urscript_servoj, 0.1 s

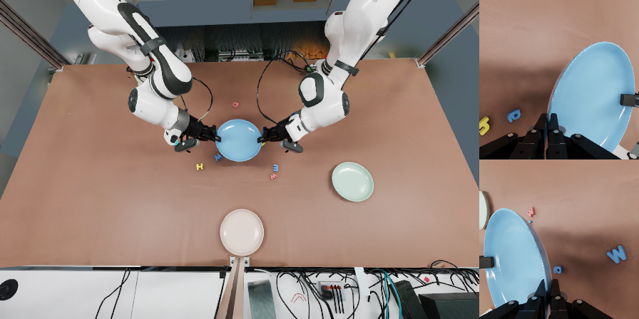R joints 18 12 18 -122 53 146 -7, 472 -83 211, 0 60 -80, 1 -80 -60, 7. L joints -14 12 -22 -126 -63 145 15, 470 104 195, 0 -68 -73, 3 -73 68, 6. Camera 828 32 935, -34 -3 -94, 0 100 -3
servoj([0.3195, 0.2023, 0.3160, -2.1342, 0.9193, 2.5450, -0.1174]) # right
rq_move(234) # right
servoj([-0.2420, 0.2050, -0.3791, -2.1975, -1.0926, 2.5353, 0.2691]) # left
rq_move(238) # left

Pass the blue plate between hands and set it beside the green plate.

servoj([0.3202, 0.2044, 0.3158, -2.1288, 0.9112, 2.5310, -0.1113]) # right
rq_move(147) # right
rq_move(254) # left
